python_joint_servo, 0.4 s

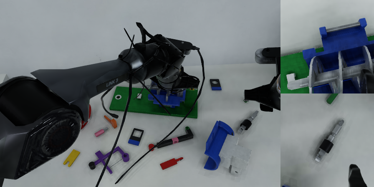R joints 22 87 -52 -33 45 52, 329 -261 140, 41 -24 -88, -24 -96 15, 30. L joints -41 131 -107 18 41 -29, 455 -45 93, 53 -15 -83, -37 -93 -6, 3. Camera -12 20 547, 69 4 -72, 0 -100 -5
right.servo_j([0.383, 1.514, -0.909, -0.569, 0.789, 0.911])
right.gripper.move(0.030)
left.servo_j([-0.709, 2.282, -1.871, 0.311, 0.717, -0.506])
left.gripper.move(0.003)

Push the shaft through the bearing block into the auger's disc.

right.servo_j([0.410, 1.856, -1.105, -0.407, 0.844, 1.385])
right.gripper.move(0.029)
left.gripper.move(0.000)
